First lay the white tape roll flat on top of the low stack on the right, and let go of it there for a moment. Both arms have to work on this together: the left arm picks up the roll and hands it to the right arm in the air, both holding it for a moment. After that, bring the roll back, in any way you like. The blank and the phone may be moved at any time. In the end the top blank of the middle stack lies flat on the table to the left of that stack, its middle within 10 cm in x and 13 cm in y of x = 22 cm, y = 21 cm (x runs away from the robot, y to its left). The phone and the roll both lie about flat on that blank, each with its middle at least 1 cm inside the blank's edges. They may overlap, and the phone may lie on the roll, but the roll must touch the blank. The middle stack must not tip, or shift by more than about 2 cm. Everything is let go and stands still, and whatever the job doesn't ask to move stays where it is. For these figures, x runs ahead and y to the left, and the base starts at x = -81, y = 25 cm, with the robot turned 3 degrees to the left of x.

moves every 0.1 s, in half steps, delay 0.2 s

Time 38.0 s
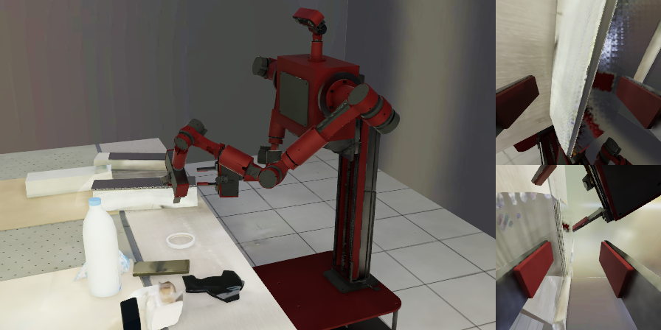C519 R449687756401498488502400501052e536699841 L428696741479582553469443576092e516661688 E500545

R496498500 L500504500
L500504500
hold
hold
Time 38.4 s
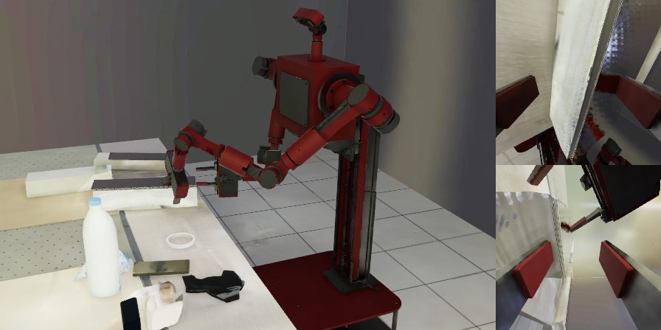C519 R449687755401498488502400501052e535699840 L428697741479582553469443576092e516661688 E500545

hold
hold
L504500500
L506502500
L506502500
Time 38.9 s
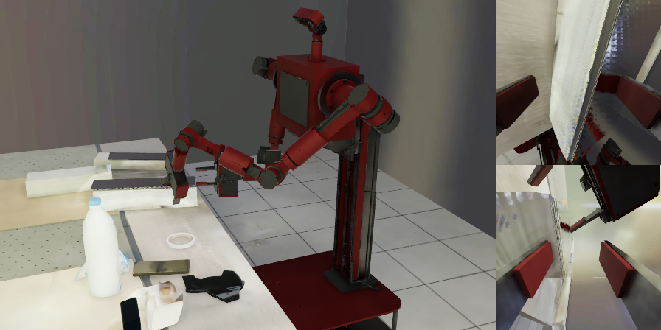C519 R449687755401498488502400501052e535699840 L428697741478582553469442576092e517661688 E500545

L506500500
L506500500
L506500500
L506500500
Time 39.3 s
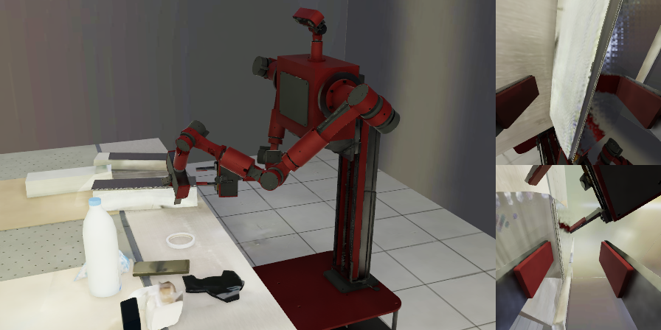C519 R449687755401498488502400501052e535699840 L429697742478582553470442576092e517663688 E500545

L506500500
L506500500
L506500500
L506500500
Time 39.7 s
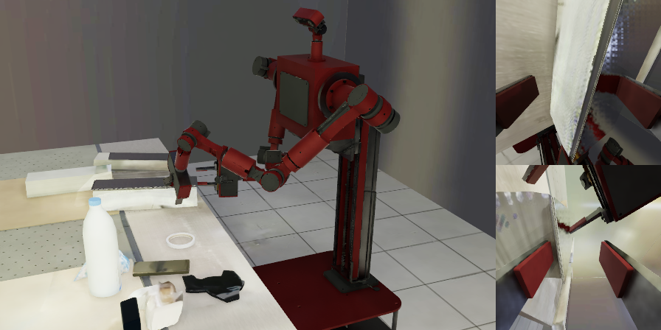C519 R449687755401498488502400501052e535699840 L430697742478582553470442576092e518664688 E500545

L506500500
L506500500
L506500500
hold
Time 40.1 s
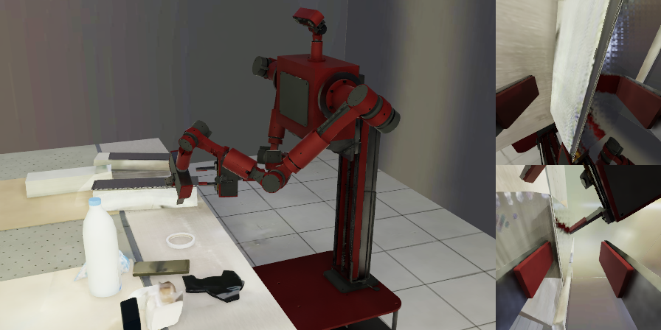C519 R449687755401498488502400501052e535699840 L431697742478582553470442576092e519665688 E500545

hold
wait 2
R500488500
R500478500
R500486500
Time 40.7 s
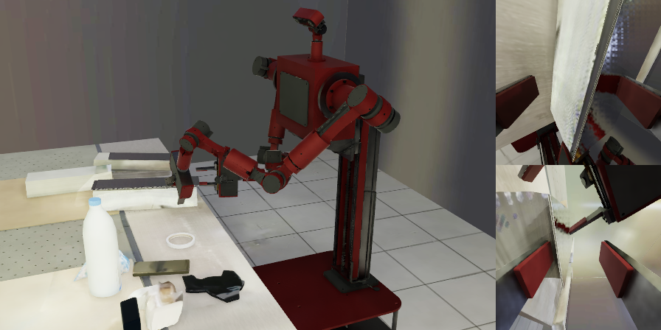C519 R449686755401499488501400501052e535699840 L432697742478582553470442576092e519665688 E500545

R500496500
R500498500
hold
L513500501
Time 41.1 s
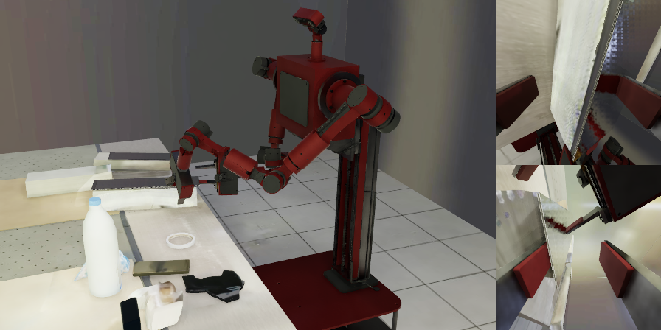C519 R448685756401499488501400501052e535699840 L432697742478582553470442576092e520666688 E500545

L523500503
L516500502
L516500502
L521500502
L519500501
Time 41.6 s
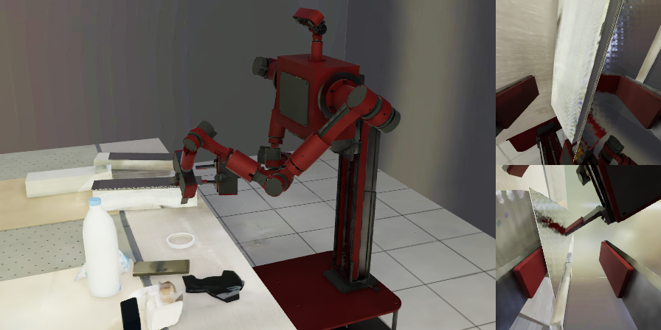C519 R448685756401499488501400501052e535699840 L436697743478582553470442576092e522668688 E500545

L516500502
L516500502
L516500502
L514500502
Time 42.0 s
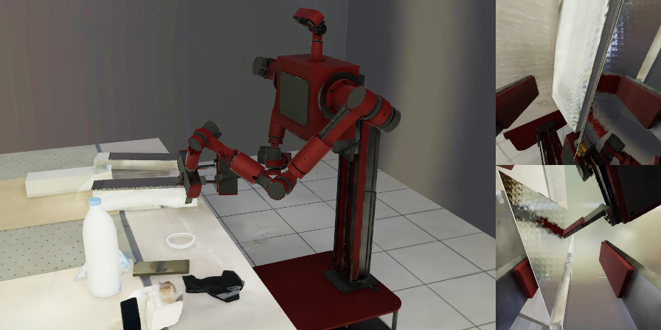C519 R448685756401499488501400501052e535699840 L440697743478582553470442576092e524671688 E500545

L506496500
L501492498
L500482500
L500474500
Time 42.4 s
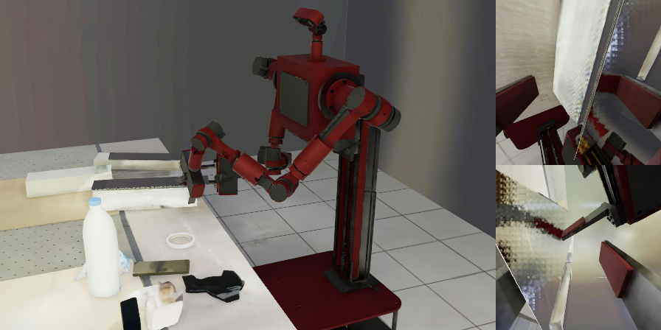C519 R448685756401499488501400501052e535699840 L442697743479582553469443576092e525672688 E500545

L498470499
L497476501
L499488502
L500496500
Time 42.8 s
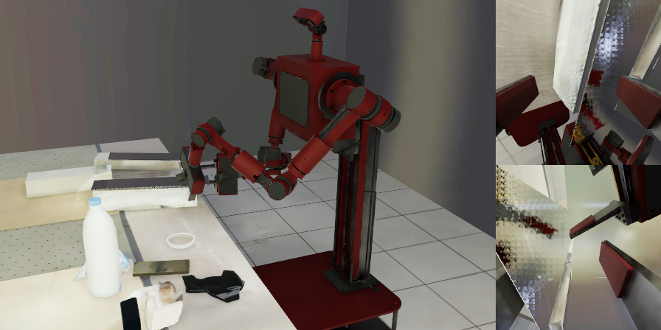C519 R448685756401498488501400501052e535699840 L442693743479582553469443576092e524671688 E500545

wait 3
L497498497499500502500e503500499
L492498488500502506500e505504498
L487500475499504513500e508508497
L483502463496506516500e510512496
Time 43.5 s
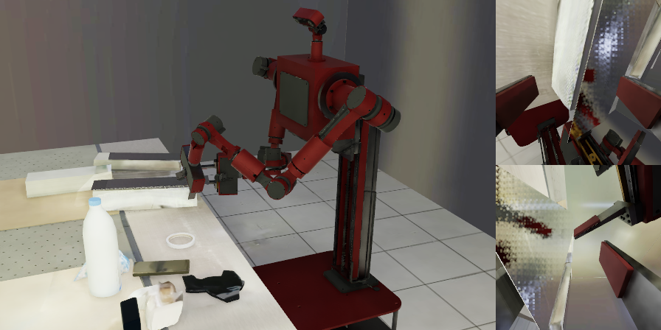C519 R448685756401498488501400501052e535699840 L441692742478582553471443577092e524671688 E500545

L479504450494508519500e513512495
L476504438493508523500e518516494
L476508427489508526500e520518493
L476510417487508527500e523520492
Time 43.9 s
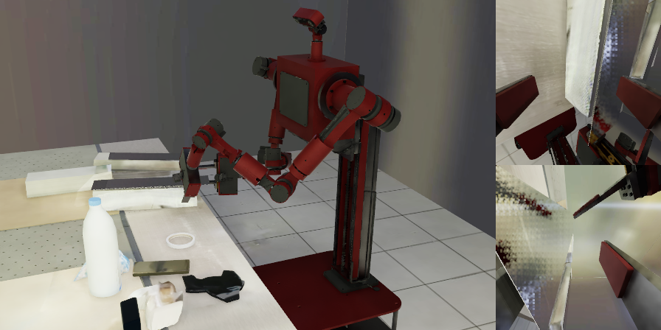C519 R448685756401498488501400501052e535699840 L437693731469580551484443580092e527674687 E500545

L480512407484508528500e523520492
L483514400480508527500e525520493
L488516393477508525500e525520493
L494518389475508524500e526520494
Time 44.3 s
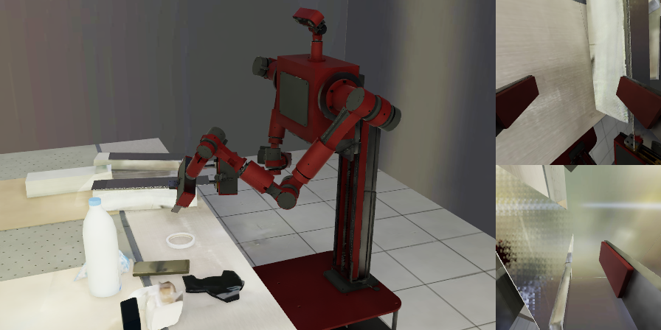C519 R448685756401498488501400501052e535699840 L432695711455578544502452588092e532678686 E500545

L503520389474508522500e528522494
L509520389473506519500e528520494
L512520392472504516500e526518495
L518518399473504513500e523516497
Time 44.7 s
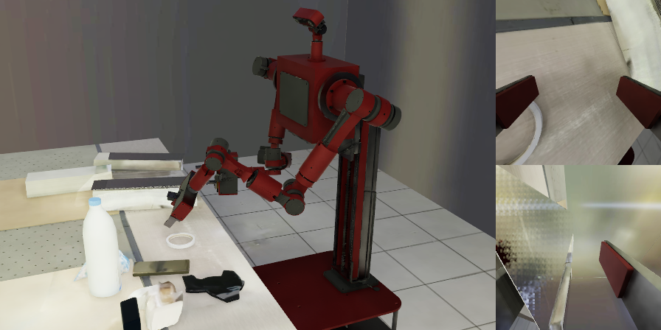C519 R448685756401498488501400501052e535699840 L432699687444577531515473595092e537682684 E500545

L520516409476504510500e521514496
L519514421477504508500e519512497
L520512437481504505500e516510498
L516510455486502503500e512506498
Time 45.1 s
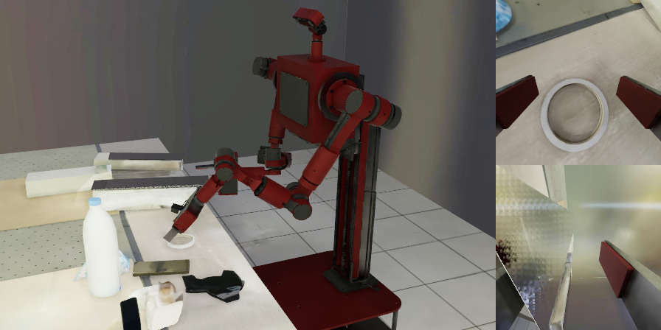C519 R448685756401498488501400501052e535699840 L436703667438577518521493598092e541686684 E500545

L508506475493500501500e506504500
L501500492e502500501
L501498498
hold
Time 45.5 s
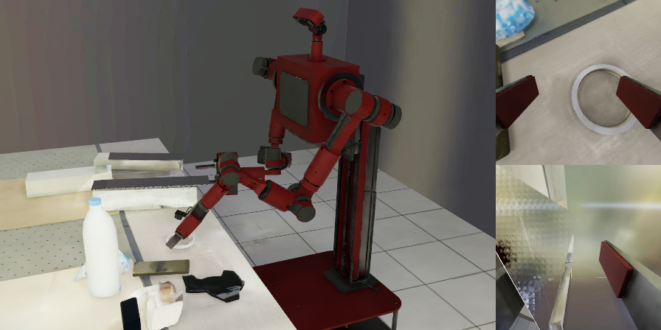C519 R448685756401498488501400501052e535699840 L438704661438577514521499598092e543687683 E500545

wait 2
R500506500 L501506498500500500460
R500512500 L499512497500500500460
R500514500 L498512499500500500472
R500512500 L501510498500500500484
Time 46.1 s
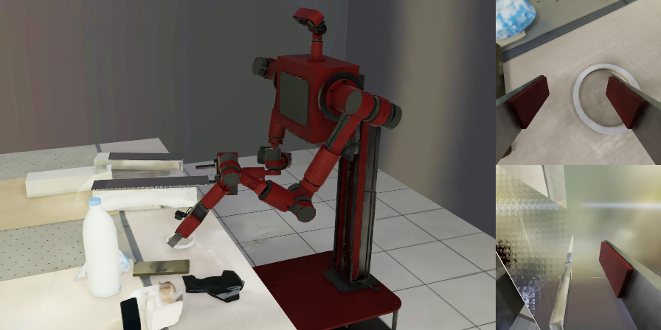C519 R449685755401498488502400501051e535699840 L438705660437577514521500598055e544687683 E500545

R503510499 L501506498500500500495
R506508500 L500504500
R508506501 L500504500
R508506501
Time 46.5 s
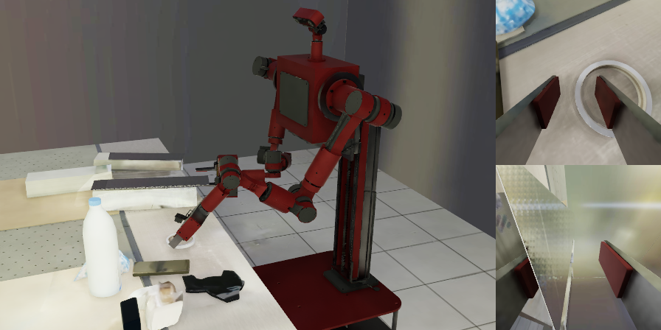C519 R449687755401498488502400502051e535699840 L438707660437577513521500598040e544688683 E500545

R506504500 L500502500
R504504500 L500504500
R504504500
R504504500 L500502500
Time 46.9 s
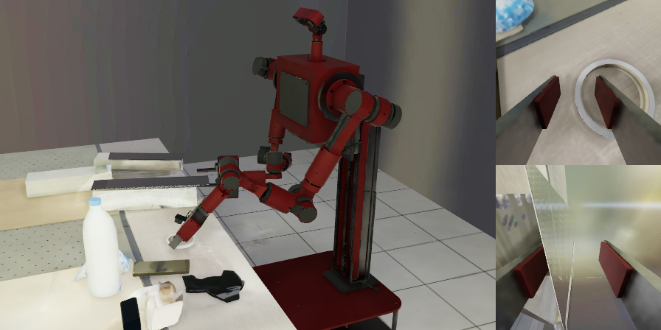C519 R450688755401498488502400502051e536699841 L438708660437577513521500598040e545688683 E500545

R504504502
R506504502 L500502500
R506504500
R504504500 L501502498
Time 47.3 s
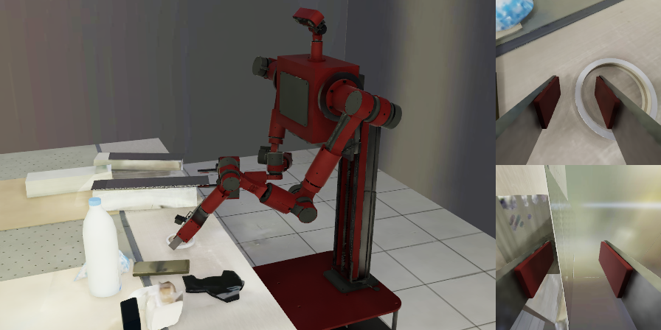C519 R451689756401498488502400502051e536699841 L438708660437577513521500598040e545688683 E500545

R504504502
R504504502
R504502500501500498500 L500502500
R504502500
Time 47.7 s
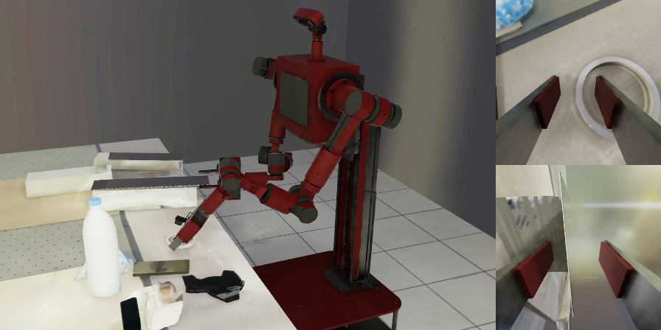C519 R451690756401498488502400502051e537700841 L438708660437577513521500598040e545688683 E500545

R504504500 L500502500
R502504501
hold
hold
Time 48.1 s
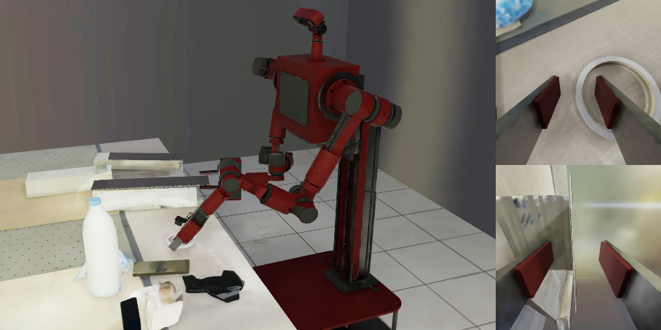C519 R452691756401499488501400501051e537700841 L438709660437577513521500598040e545688683 E500545

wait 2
R500498500500500500460 L500498500500500500460
R500498500500500500460 L500498500500500500460
R500500500500500500473 L500500500500500500486
R500500500500500500485 L500500500500500500490
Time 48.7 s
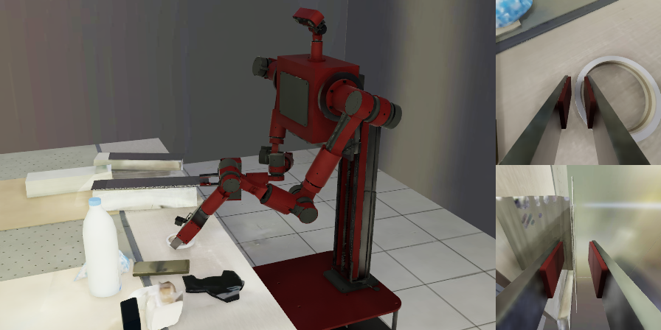C519 R452691756401499488501400501015e537700842 L438709660437577513521500598011e545688683 E500545

L498498499500500500490
L500498500500500500490
hold
R500486500 L500488500
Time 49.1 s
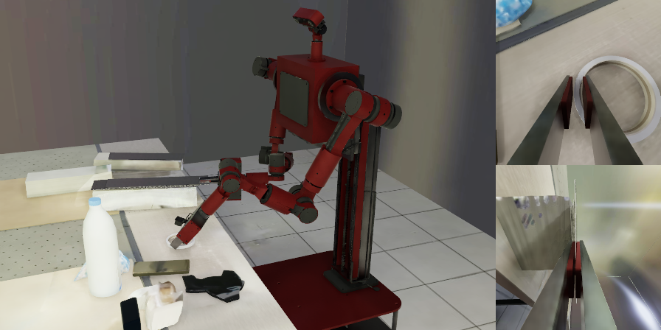C519 R452691756401499488501400501001e537700841 L438709660437577513521500598011e545688683 E500545

R500474500 L498476499
R500474500 L500472500
R500480500 L500478500
R502482494 L502480496
R505482489501498503500 L503476493
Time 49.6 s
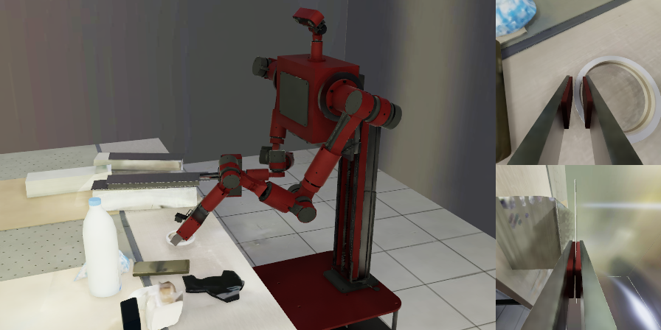C519 R452686756401498488502400501001e538699841 L438705660438577513521500598011e543687683 E500545

R505480487500496504500 L501472492
R505480489498496504500 L502472490
R505480489498498504500 L504472491
R505478487500498504500 L504472491
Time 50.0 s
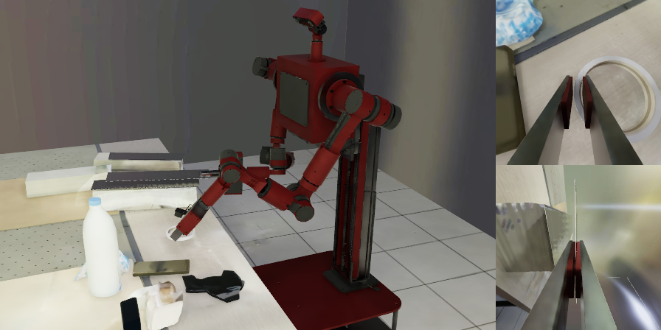C519 R453683754401497487503400501001e538699840 L438700658438577513521500598011e541685681 E500545

R505478487500498504500 L504472491
R503488493 L502482494
R502496496 L501494498
hold
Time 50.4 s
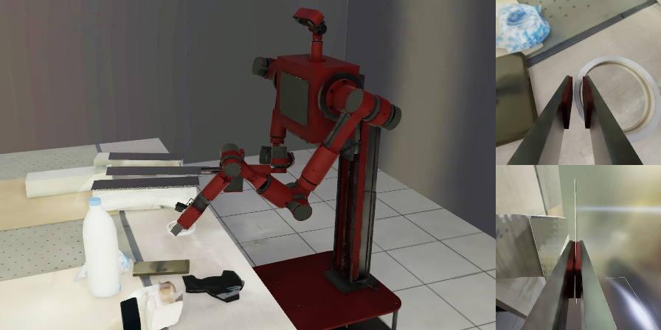C519 R454679752401494485506400502001e538699839 L439695656437577513521500598011e540684679 E500545

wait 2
L498500504500504500490e498496495
L499502513497518497490e494490482
L501502520496534494490e486482466
L505498526496544494490e482474454
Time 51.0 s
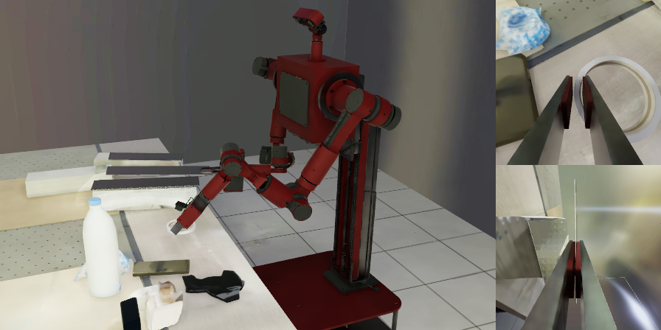C519 R454679752401494485506400502001e538698839 L439695657439578516527501596011e539682677 E500545

L513496527498554495490e482468445
L521488524500560496490e480462438
L526480521501560498490e479458435
L529472514502558501490e483456437
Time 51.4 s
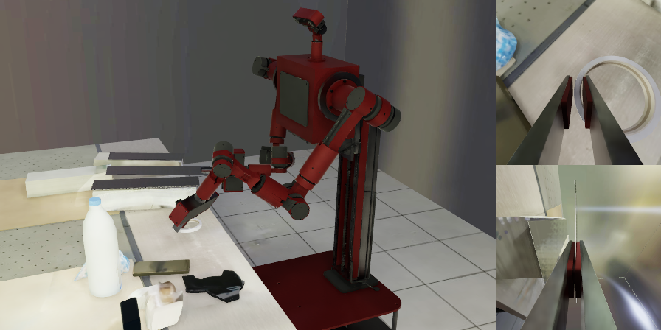C519 R454679752401494485506400502001e538698839 L442695664454580537563500578011e535677666 E500545

L534470507506552502490e485456442
L532468502507544503490e489462452
L524470499507532505490e491468464
L514478497503518503490e496480479
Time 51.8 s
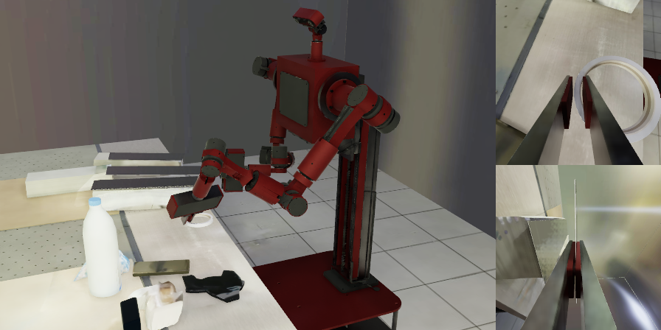C519 R454679752401494485506400501001e538698839 L449689666471578556589500546011e532669655 E500545

L505492498502508501490e498490490
hold
hold
hold
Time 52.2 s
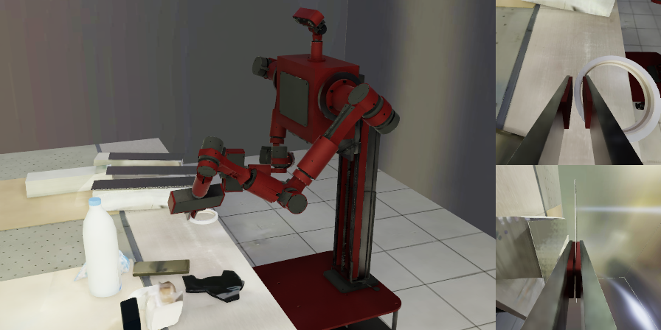C519 R454679752401494485506400502001e537698838 L451686666475577560592500538011e532666651 E500545

hold
R501506477499494497500e490498494
R505522420500482494500e467492471
R512538362502470490500e440482445
R516550336503466486500e425472430
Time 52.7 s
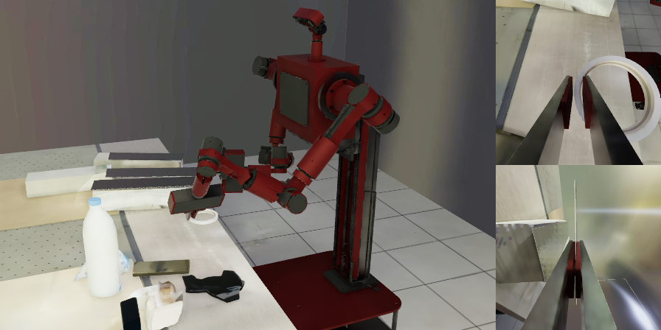C519 R455681744402496479503400501001e533697835 L451686666475577560592500538011e532666651 E500545

R514550346505470487500e426464426
R508538380505476489500e439464438
R499522428504486495500e460476462
R500504474e485490485
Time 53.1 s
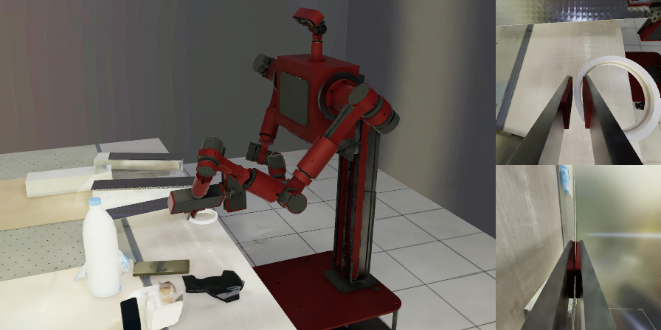C519 R458692712410507458494400498001e521692823 L450686666475577560592500538011e531666651 E500545

R500496494
hold
hold
hold
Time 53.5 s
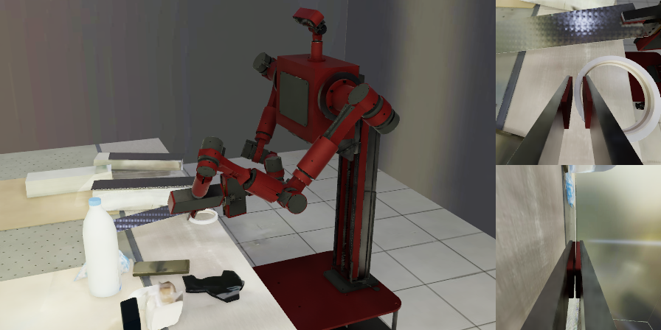C519 R458692709411507456494400497001e518690820 L451686666475577560592500538011e531666651 E500545

hold
R497522501e513500501
R497566501e534502501
R503574499e538500498
R504538500e518498499
R502508501
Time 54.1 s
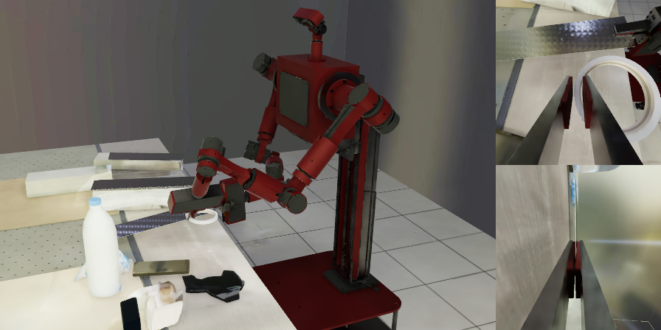C519 R458703709411507456494400497001e521690820 L451686666475577560592500538011e531666651 E500545

hold
hold
hold
R498498499505500487539 L505498504500504500490
R496500498512500477539 L510494508500510500490
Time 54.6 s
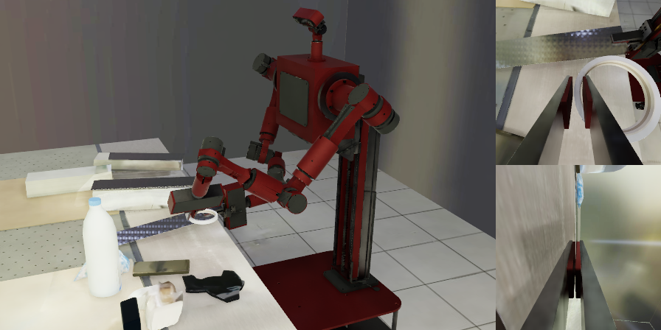C519 R458704709411507456494400497001e524690819 L451686666475577560592500538011e531665651 E500545

R496502498511500472518 L511492509500512500490
R494500498511500472500 L509492510500512500490
R496500498511500474500 L509494510500512500490
R497498497511500474500 L510494508500510500490
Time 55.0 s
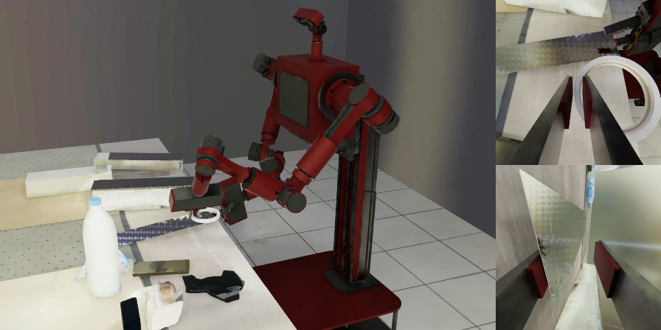C519 R457704708414528457476404487039e526689818 L453685668480576561595500531011e531664651 E500545

R510498502506490485500 L508494506500508500490
R523498507502482496500 L507496505500508500490
R525502513500480500500e513528547 L507496505498508499490
R515502511500484500500 L505496504
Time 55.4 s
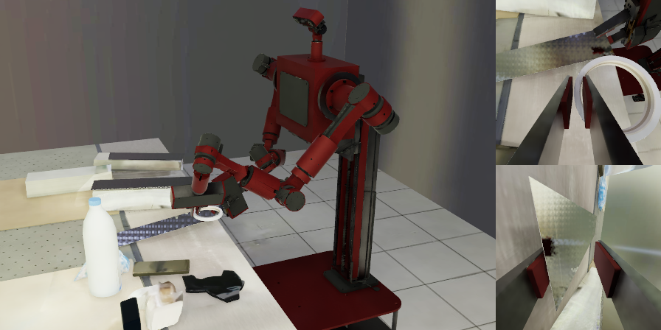C519 R458703709421540454466408480039e527689819 L454684669485576563597500524011e530663650 E500545

R515502511501486498500 L505496504500504500490
R518502509500484500500 L505498504500506500490
R518500509498486499500 L503498503500506500490
R515502511500486500500 L505496504
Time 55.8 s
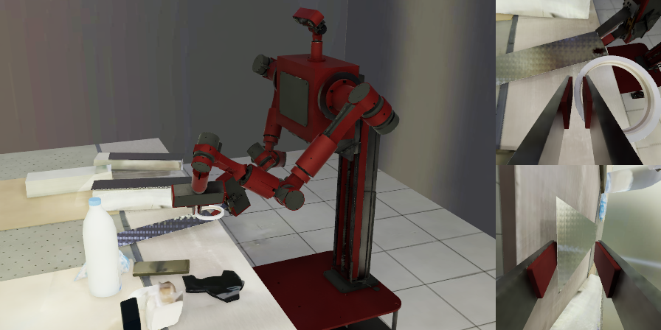C519 R462703710427540444469408476039e528694827 L455684670487577563598500520011e529662650 E500545

R512500507500488500500 L503496503500504500490
R508490506500484500500 L502490501500512500490
R507478503500476500500 L502482501500518500490
R506480502500478500500 L500482500500516500490
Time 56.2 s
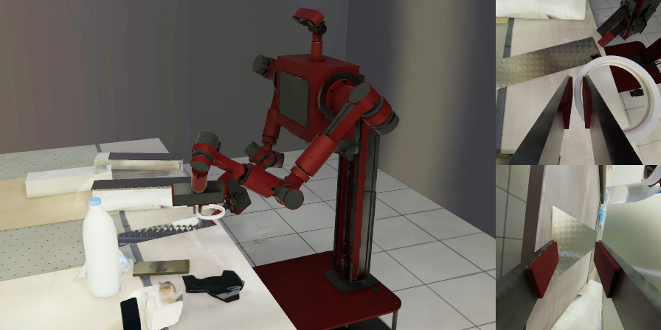C519 R466703712435540436471408472039e524697833 L456683671491577564599500514011e528660649 E500545

R504478502500478500500 L500482500500518500490
R504474502500476500500 L500478500500520500490
R503478503500480500500 L500482500500516500490
R501490503500492500500 L500490500500508500490
